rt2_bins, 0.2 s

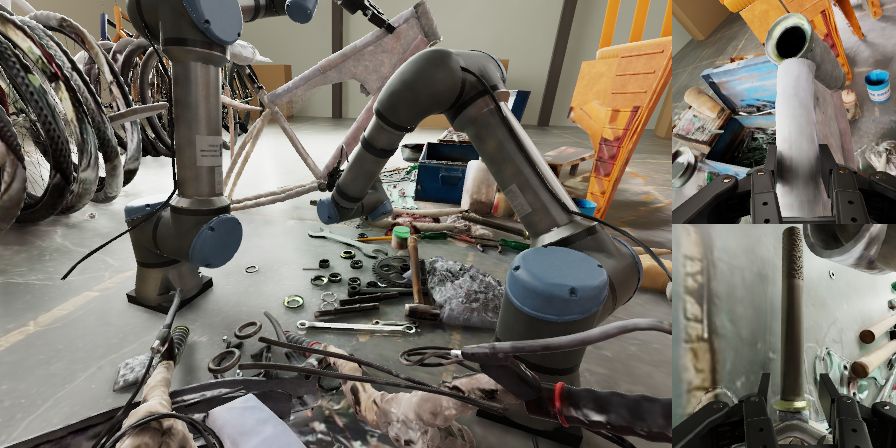R 617 154 72, 66 39 -64, 71 -5 70, 39. L 652 44 642, 60 -64 -48, -80 -42 -43, 34. Camera -500 -259 477, 85 36 -38, 38 -92 0

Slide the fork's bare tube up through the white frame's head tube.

0 141 134 118 128 134 128 140 128 128 128 128 128 128 255
